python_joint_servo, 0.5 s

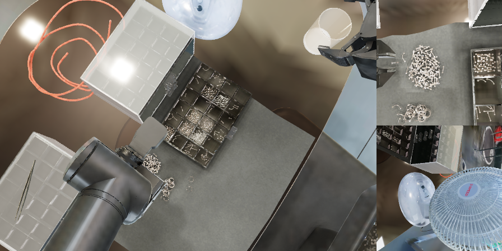R joints 81 -23 -23 -136 -26 4 5, 196 -349 234, 82 10 -56, 14 -99 4, 105. L joints -65 18 -121 -84 43 51 -18, 361 101 27, 0 0 -100, -100 8 0, 13. Camera 234 52 976, 9 -13 -99, -84 -55 0
right.servo_j([1.412, -0.400, -0.397, -2.380, -0.462, 0.073, 0.079])
right.gripper.move(0.105)
left.servo_j([-1.141, 0.321, -2.104, -1.462, 0.756, 0.882, -0.320])
left.gripper.move(0.013)

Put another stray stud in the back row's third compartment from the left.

left.servo_j([-1.113, 0.301, -2.116, -1.406, 0.733, 0.846, -0.330])
left.gripper.move(0.015)
